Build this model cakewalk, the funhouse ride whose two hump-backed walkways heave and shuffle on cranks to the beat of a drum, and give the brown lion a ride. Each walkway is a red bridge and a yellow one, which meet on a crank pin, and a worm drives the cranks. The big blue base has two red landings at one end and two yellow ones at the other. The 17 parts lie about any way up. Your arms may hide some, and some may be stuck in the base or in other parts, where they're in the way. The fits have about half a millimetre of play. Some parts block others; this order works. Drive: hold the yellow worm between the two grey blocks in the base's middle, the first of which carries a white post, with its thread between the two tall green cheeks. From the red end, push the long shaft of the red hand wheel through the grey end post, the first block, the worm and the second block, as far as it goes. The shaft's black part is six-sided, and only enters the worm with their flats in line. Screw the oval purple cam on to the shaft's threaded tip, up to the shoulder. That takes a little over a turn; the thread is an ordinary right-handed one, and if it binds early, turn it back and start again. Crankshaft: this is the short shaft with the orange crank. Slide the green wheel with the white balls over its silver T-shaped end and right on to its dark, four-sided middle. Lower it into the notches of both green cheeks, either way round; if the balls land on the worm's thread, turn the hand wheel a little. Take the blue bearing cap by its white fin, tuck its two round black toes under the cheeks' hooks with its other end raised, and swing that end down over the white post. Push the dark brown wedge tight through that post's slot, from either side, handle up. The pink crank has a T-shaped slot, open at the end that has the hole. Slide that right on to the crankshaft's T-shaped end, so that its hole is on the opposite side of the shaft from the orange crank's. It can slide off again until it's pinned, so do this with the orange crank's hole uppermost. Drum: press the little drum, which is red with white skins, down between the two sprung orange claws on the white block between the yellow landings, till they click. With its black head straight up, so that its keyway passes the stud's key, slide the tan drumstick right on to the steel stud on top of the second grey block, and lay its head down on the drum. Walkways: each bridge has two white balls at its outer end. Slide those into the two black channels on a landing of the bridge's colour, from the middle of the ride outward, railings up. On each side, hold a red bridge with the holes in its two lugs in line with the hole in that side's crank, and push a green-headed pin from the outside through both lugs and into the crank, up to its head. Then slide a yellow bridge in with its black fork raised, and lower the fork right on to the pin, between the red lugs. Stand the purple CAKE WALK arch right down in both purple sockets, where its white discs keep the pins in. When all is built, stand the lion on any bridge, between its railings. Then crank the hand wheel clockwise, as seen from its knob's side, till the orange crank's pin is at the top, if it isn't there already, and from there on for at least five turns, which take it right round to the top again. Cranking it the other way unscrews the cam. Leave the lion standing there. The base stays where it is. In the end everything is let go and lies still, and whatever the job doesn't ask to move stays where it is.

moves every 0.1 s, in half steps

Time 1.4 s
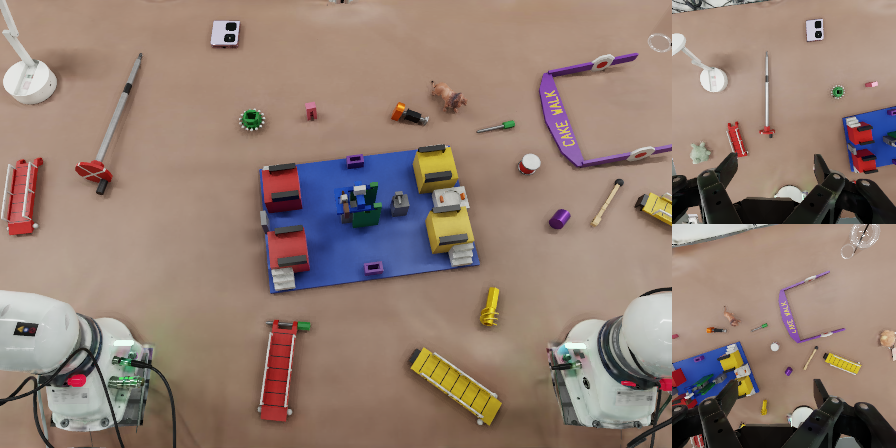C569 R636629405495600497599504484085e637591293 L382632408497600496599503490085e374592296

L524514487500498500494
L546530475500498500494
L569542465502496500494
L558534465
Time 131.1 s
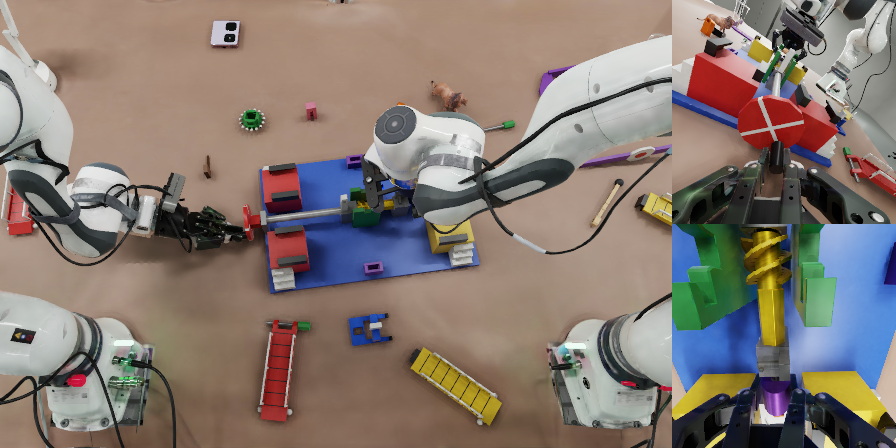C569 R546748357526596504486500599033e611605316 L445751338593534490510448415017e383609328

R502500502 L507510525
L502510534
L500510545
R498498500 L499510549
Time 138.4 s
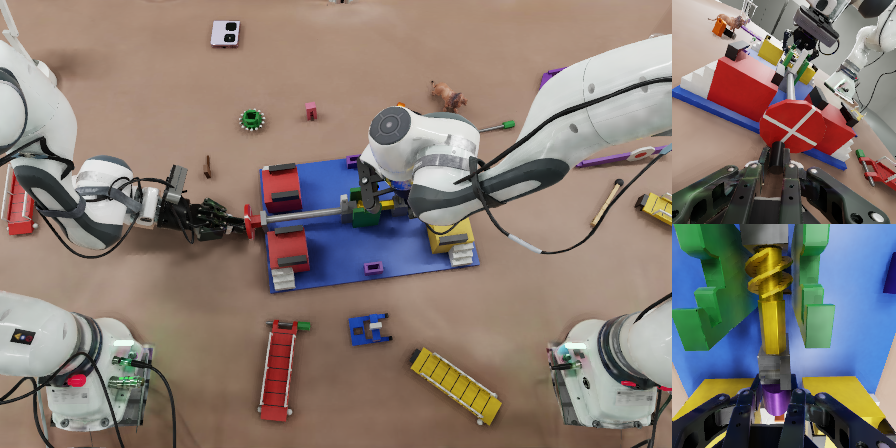C569 R544748357526597503486500599033e610606317 L445753344592537492513449415017e383610329

L498492535
L499490539
L498488541
L498488543
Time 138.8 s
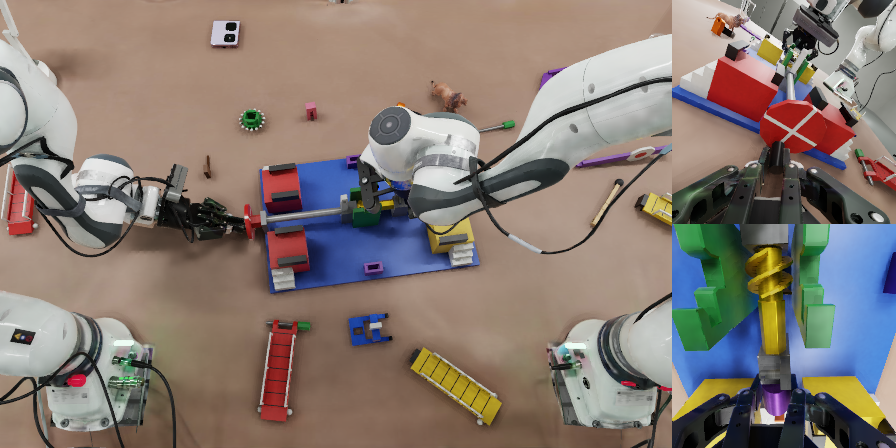C569 R544748357526597503486500599033e610606317 L445753344592537491513448415017e383610329

L496486545
L497484547
L498484541
L499482537503498493490
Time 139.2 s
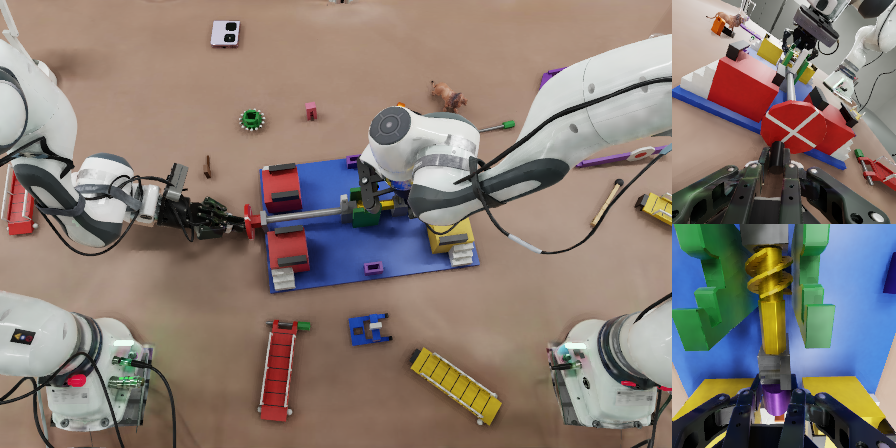C569 R544748357526597503486500599033e610606317 L445753345592537490512448415017e383610329

L499482537503498493490
L499482537503498493490
L499482537503498493490
L499482537503498493490
L499482537503498493490
L499482537503498493490
L499482537503498493490
L499482537503498493490
L499482537503498493490
L499482537503498493490
L499482537503498493490
L499482537503498493490
L499482537503498493490
L499482537503498493490
L499482537503498493490
R500500500 L500500500500500500490
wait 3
R500500500500500500514 L500500500500500500520
R500500500500500500510 L500500500500500500520
R500500500500500500510 L500500500500500500520
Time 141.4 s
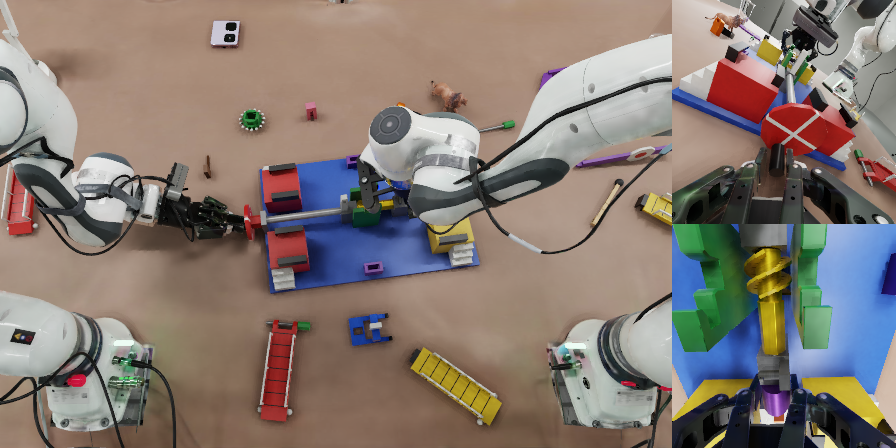C569 R543748358525597504487500599039e610606317 L446752345592537490512448415029e383610329

R502500500500500498507 L498502498500500500513
R510504490 L491504498
R510504490 L491506496
R510502490 L491506496
R510502490 L491506496
R510502490 L491506496
R510502490 L491506496
R510502490 L491506496
R510502490 L491506496
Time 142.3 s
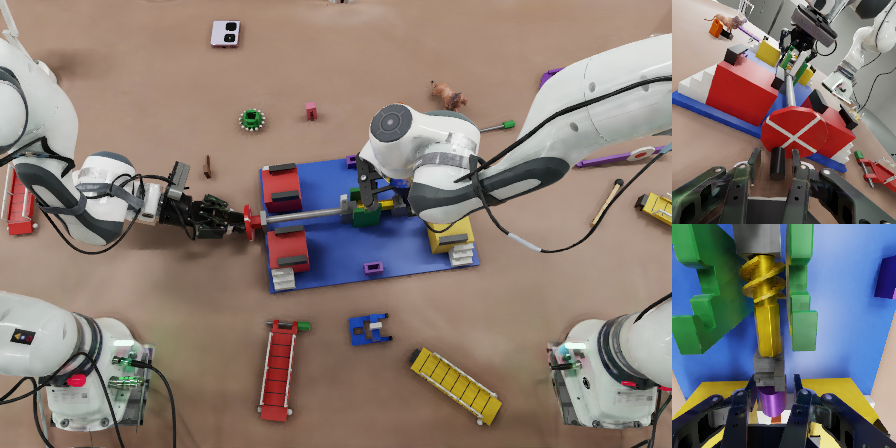C569 R543748358524597504487499599042e610606317 L446752345593537490511448415037e383610329

R510502490 L491506496
R507502493 L491506496
R503502493 L493504495
R501502494 L495502495
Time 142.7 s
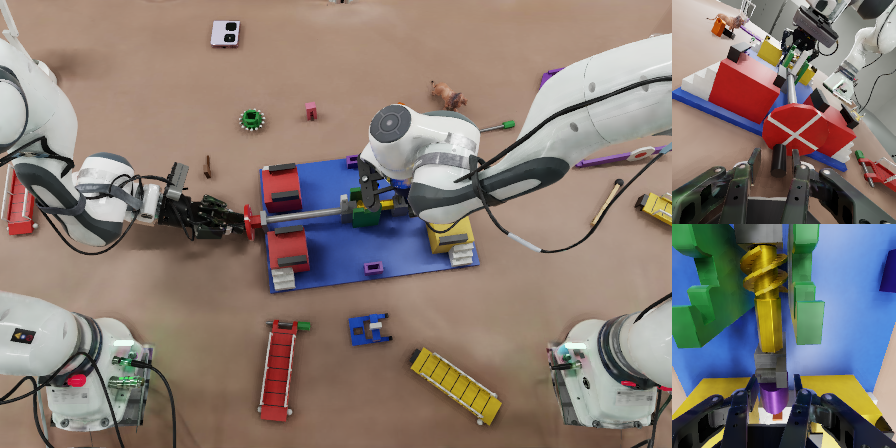C569 R544748358526597504487500599042e610606317 L445753345593537491512448416037e383611330

R499502494 L497500494
R499502494 L497500496
R499502494 L497500496
R499502494 L497500496
R499502494 L497500496
R499502496 L497500496
hold
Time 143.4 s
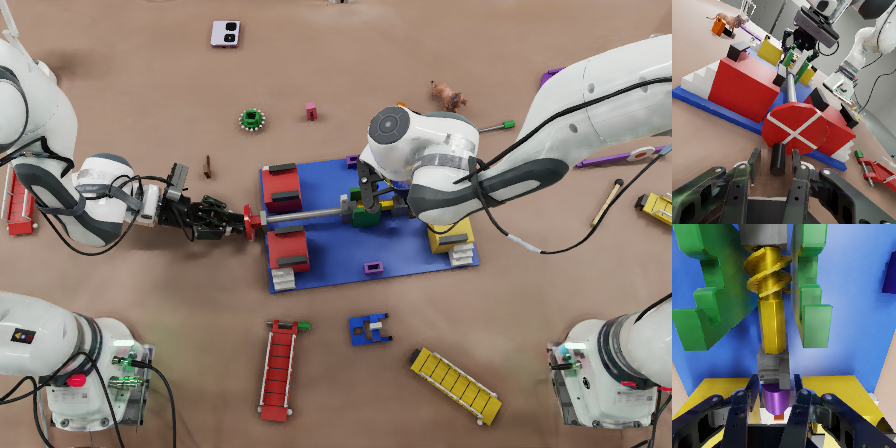C569 R544748357526596504486500599042e610606316 L445753345593537491512448416037e383611330

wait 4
R496482499 L482490499
R489462498 L462484501
R484434499 L436472506
R478408500 L421456513502500502500
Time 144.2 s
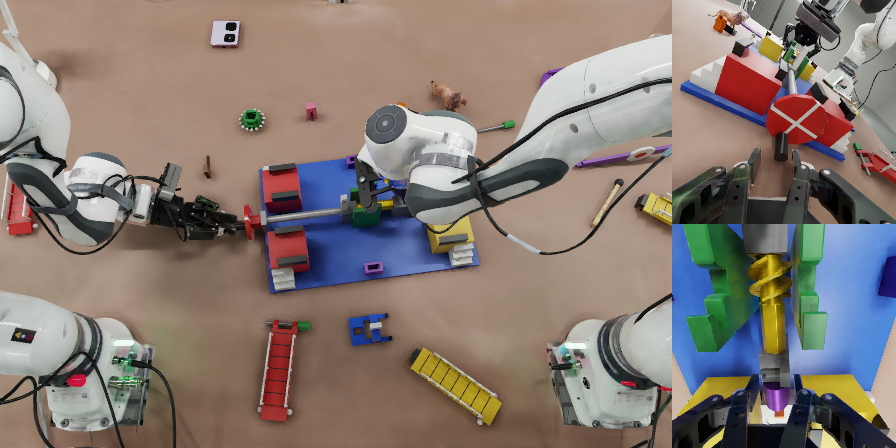C569 R543745357527596504486500599042e610605315 L439753345592538490512449415037e381610329

R476394501 L416446518
R481410530499506506500 L445444533503504507500
R486436558498512509500 L474450546507510515500
R492462575496514511500 L500458555508514521500
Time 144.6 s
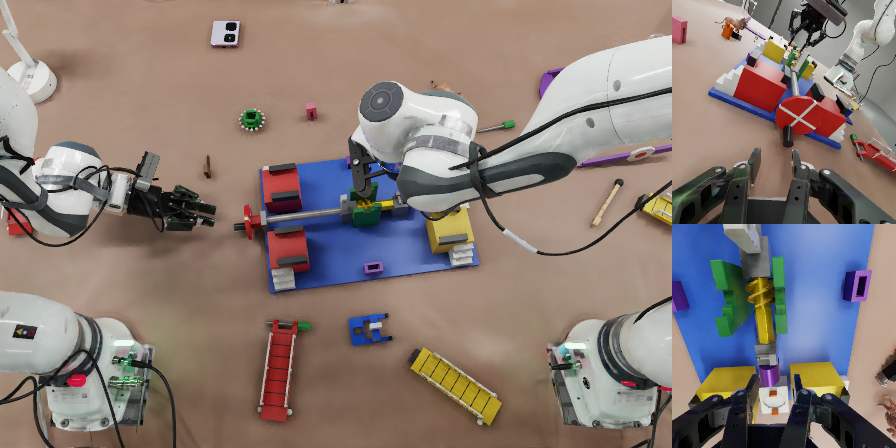C569 R540733362526597506489497599042e612602311 L429748350590542490512453413037e377605324

R496484588494516511500 L514468563509516527506
R493496593494518511500 L522474565509518529506
R485506594492518514500 L529480566510518531506
R479512594490518514500 L529482568512518530500
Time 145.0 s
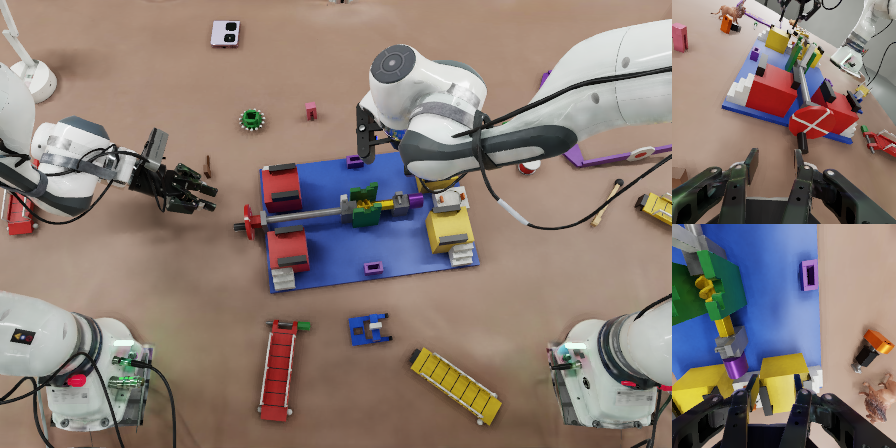C569 R541730376522597506498495600042e613604315 L431745358582555486511460409043e379601317

R475516596490518514500 L527484568512518530500
R474516599490518514500 L525484571511516528500
R474514599490518514504 L525484571511516528506
R476512600490518514500 L526484572511516528506
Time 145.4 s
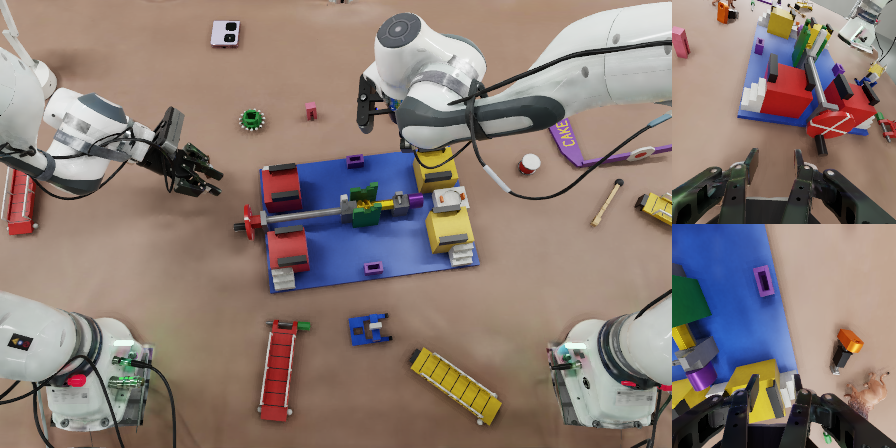C569 R540732390518598504507495600044e612609322 L433744367572568483507468405045e382599314

R476512600491518516500 L526484572511514528506
R478512600491518516500 L528482574511514528500
R478512602491516516500 L528482574511514528500
R478512602492516514500 L530482574511514528500
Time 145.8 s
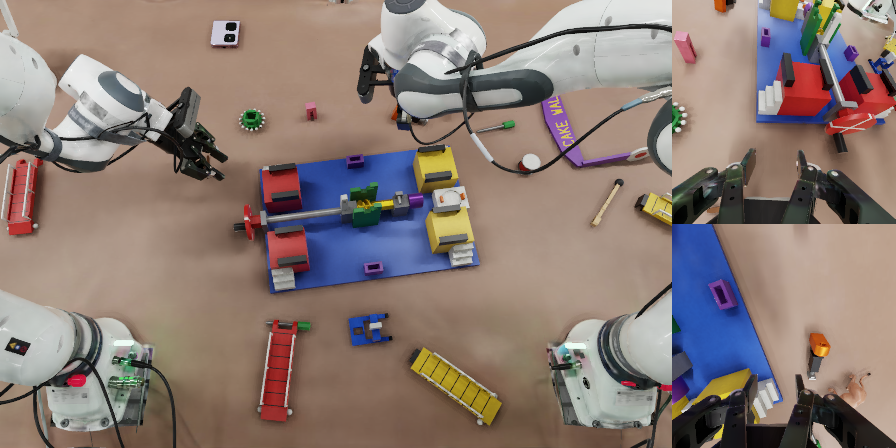C569 R540732405513599502516496599046e611615329 L435742377560578482503476403049e385599313

R477510604493516516500 L530484574511514528506
R477512604493518516500e492580565 L530488574513514528506
R477512604493518516500e489584563 L531492576513514528506
R478512575492512514500 L532494585515516534500
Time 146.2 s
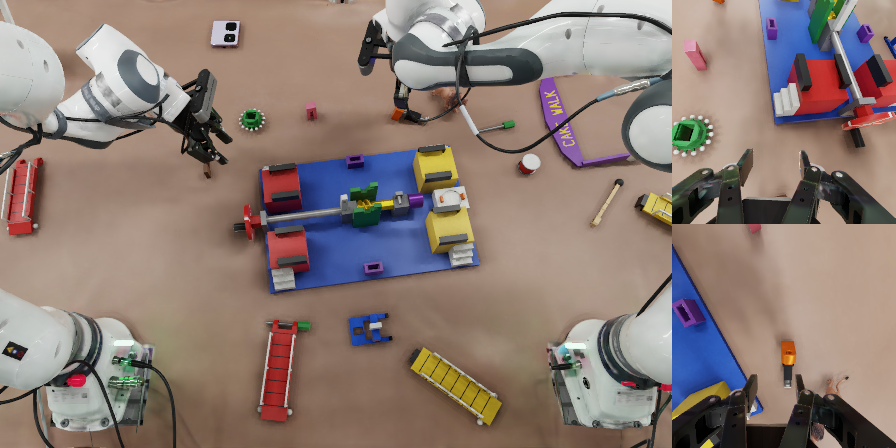C569 R539733419509600501525497597046e610623335 L437738386546587484497484401055e387599312

R478510547492508512500 L535496597515518538500
R480508522493504507500 L539496609518518539500
R481504508493500507500 L540498617520520539500
R482500503493500507500 L533504589513512528500
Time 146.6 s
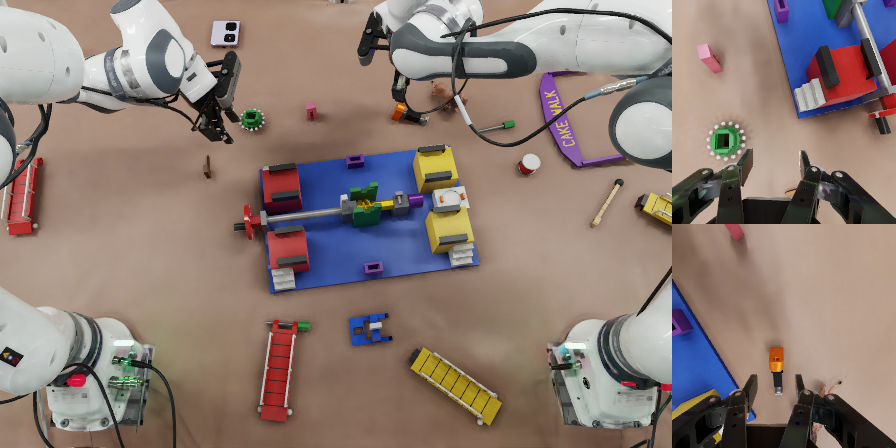C569 R538734423508600500527498596046e610627338 L440735398527596489488492401055e392602314

R484498501493500507500 L530506584513510526505
R486500501493500507500 L525508577511510526505
R486500503495500505500 L522504575511510528505
R486500503495500507500 L523502559508506521500
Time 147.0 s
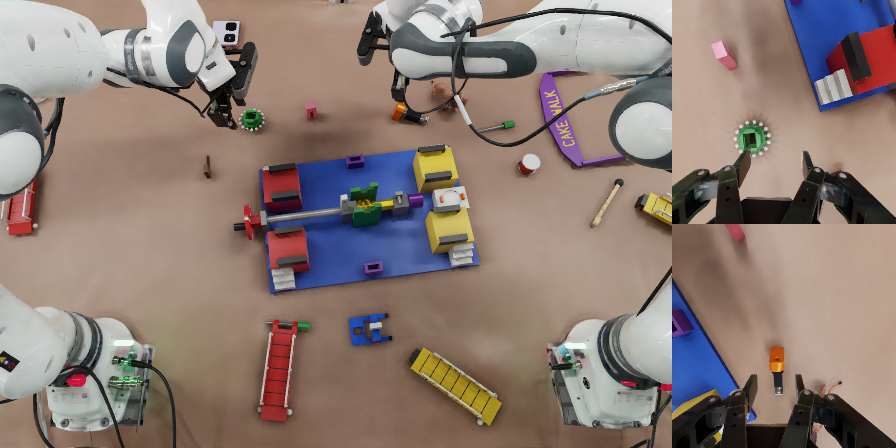C569 R538734423508600500527498596046e610627338 L442735407515599495482497402060e396605317

R486500503495500507500 L523502549505506517500
R486500503495500507500 L518502543505506515500
R486500503495500507500 L516502542503504516500
R486500503495500507500 L515502538503502516500
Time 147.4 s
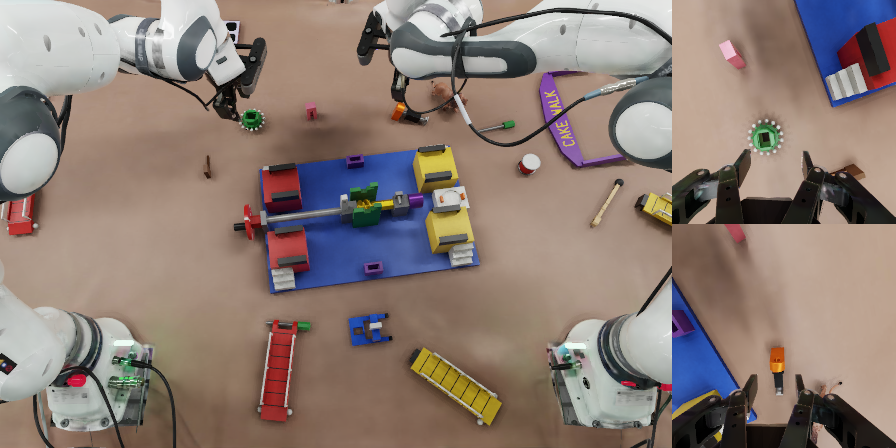C569 R538734423507600500527498596046e610627338 L443735412508600497477499403060e399607319

R488502502495500505500 L517502535503502514500
R491502504495500505500 L518504533503502514500
R494504503 L518504533503502514500
R496504501 L516504532503502514500
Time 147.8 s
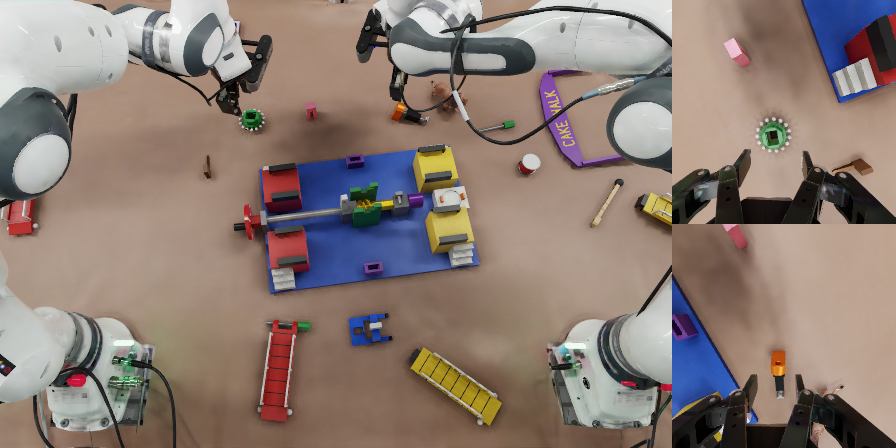C569 R537734423505600499527500596046e610628339 L444734415504600499475500403060e401609320

L515504528502500512500
L514504522501498508500
L511506516501496506500
L510506512499496506500
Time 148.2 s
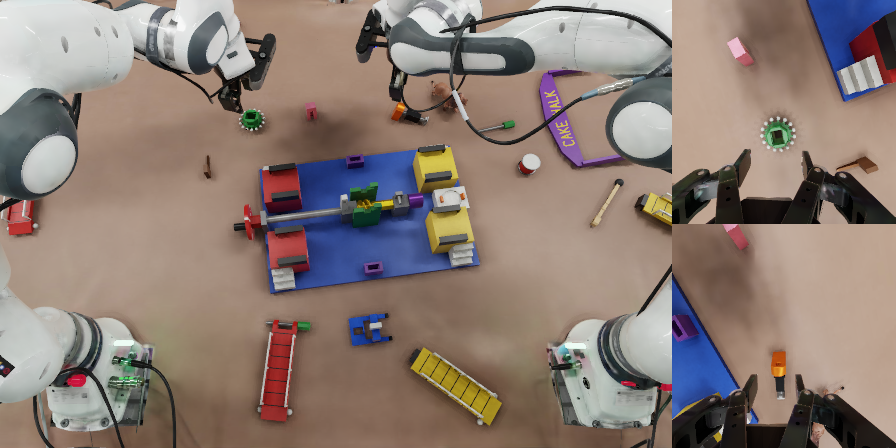C569 R536734423505600498527500596046e610628339 L444734417502600500474501404060e402609321

L510504512499496506500
L510504512499496506500
L512504512499498506500
L512506510499498506500
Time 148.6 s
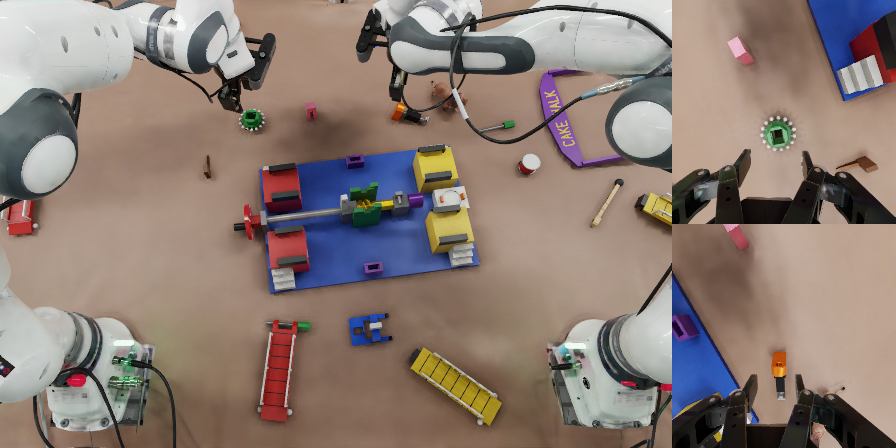C569 R536734423505600497527501596046e610628339 L444734417502600500474501404060e402609321

L512506510499498506500
L512506510501496506500
L510506512501496506500
L510506512501496506500
L510506512
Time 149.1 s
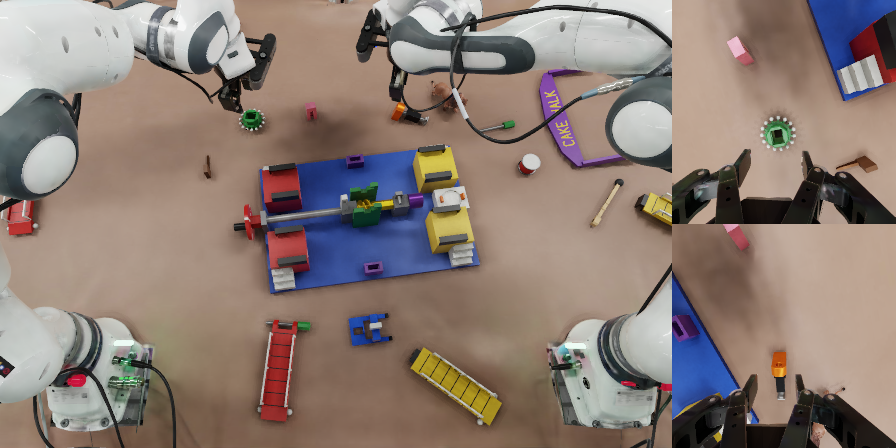C569 R536734423504600497527501596046e610628339 L444734417501600500474501404060e402610321

L510506512
L512506512
L512506510
L509504506
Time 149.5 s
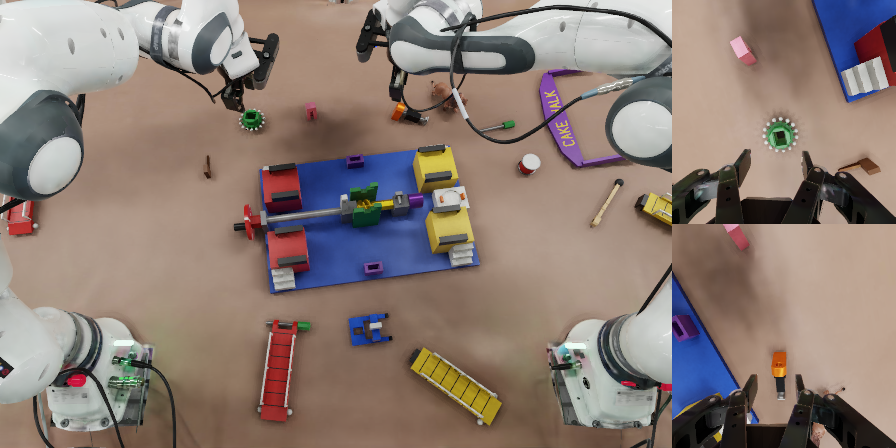C569 R536734423504600497527501596046e610628339 L445734418500600501475501403060e403610321

L503502506
hold
hold
hold
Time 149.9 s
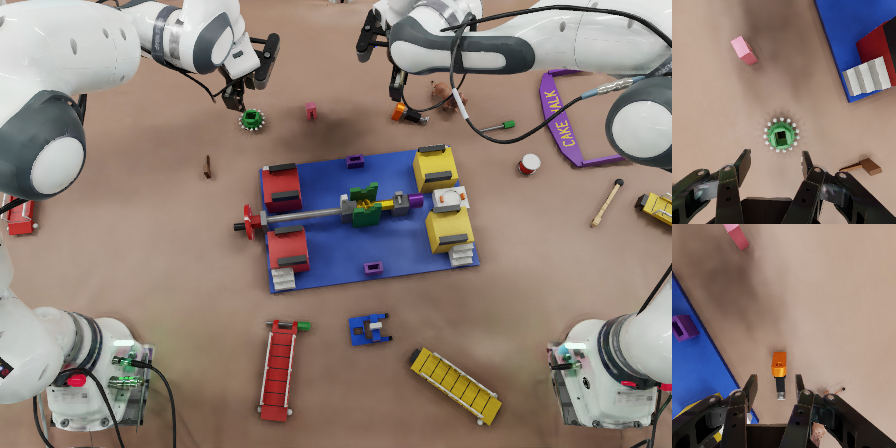C569 R536734423504600497527501596046e610628339 L445735418500600501475501403060e403611321

hold
hold
hold
hold
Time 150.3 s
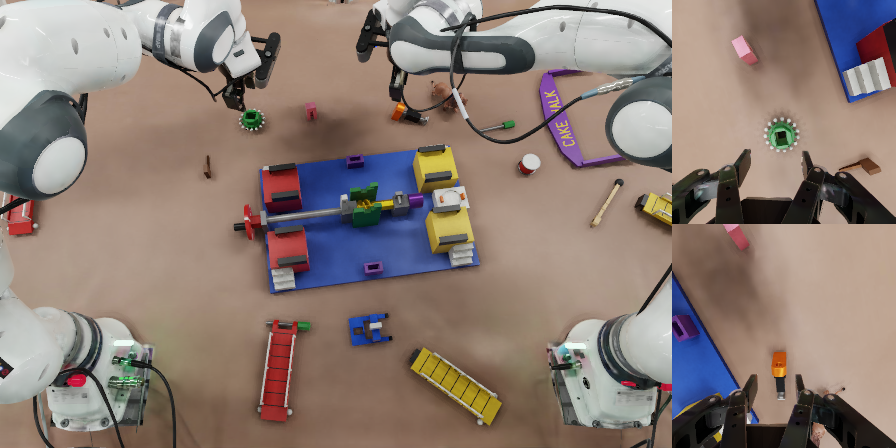C569 R536734423504600497527501596046e610628339 L446734418499600501475500403060e404611322

hold
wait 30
R502522498502498498500
R504544497
R503560495
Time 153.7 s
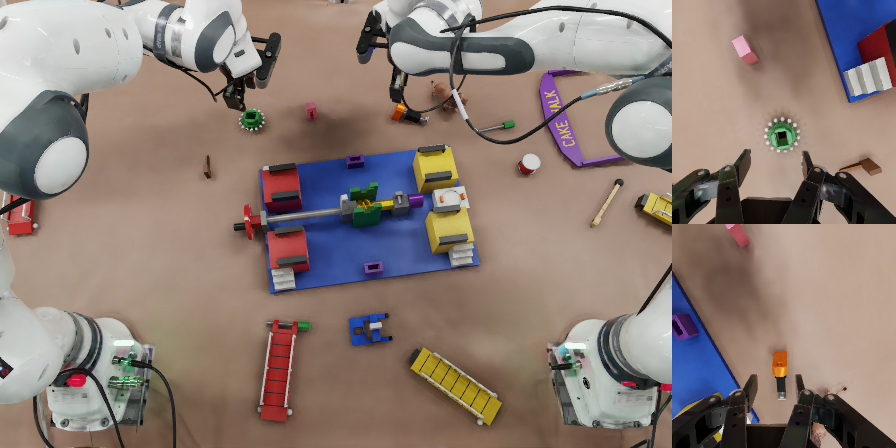C569 R537735423505600497527502596046e610629340 L446735418499600501475500403060e404611322

R502570500
R497558505
R498550509506498501500
R498544509508498500500
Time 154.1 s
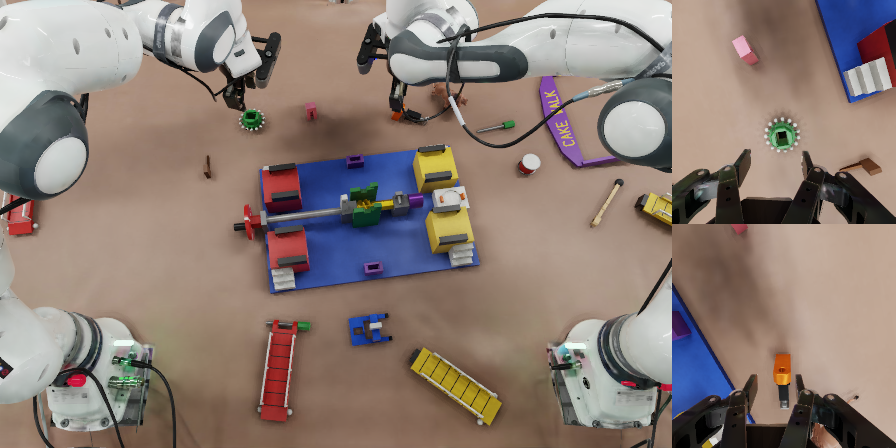C569 R537742421505600495527503596046e609631341 L446734419499600501475500403060e404611322

R498534511508498499500
R498532509508498499500
R498532511508498499500
R498534511508498499500
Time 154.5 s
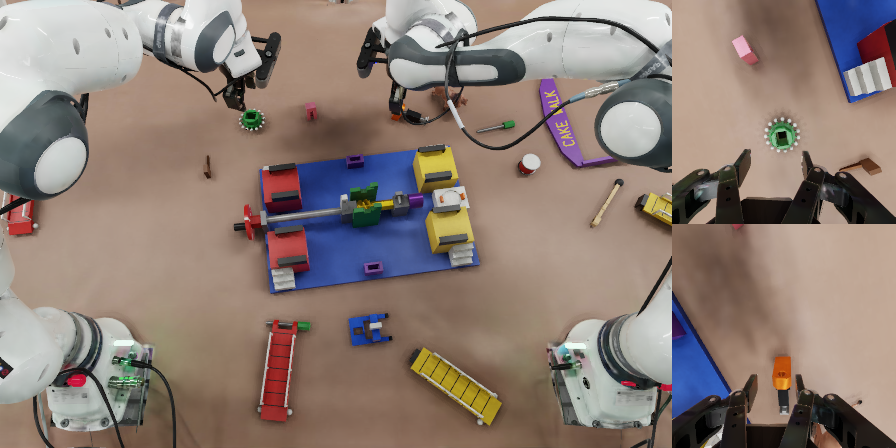C569 R537745421505600495527503596046e609632341 L446735418499600501475500403060e404611322

R498536511508500499500
R498536511508500499500
R498536511508500499500
R498532511508500499500
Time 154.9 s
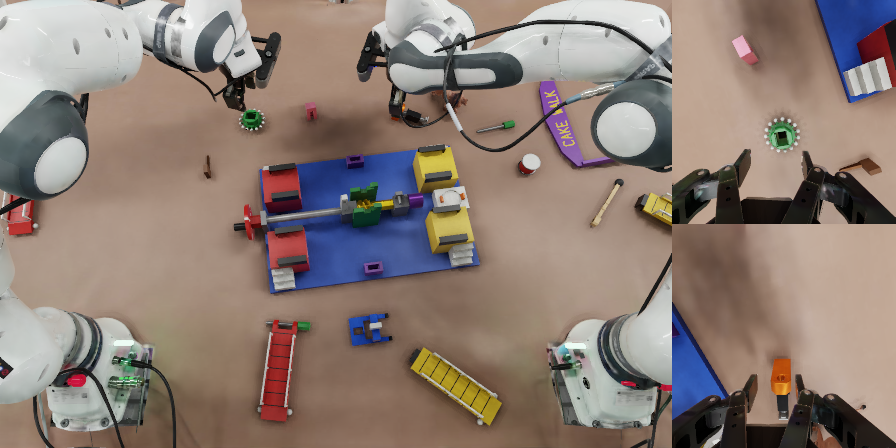C569 R537748421505600495526503596046e609633342 L446735418499600501475500403060e404611322

R498524511508500499500
R498520511508500499500
R496516511508500499500
R496516511508500500500
R496516511508500500500
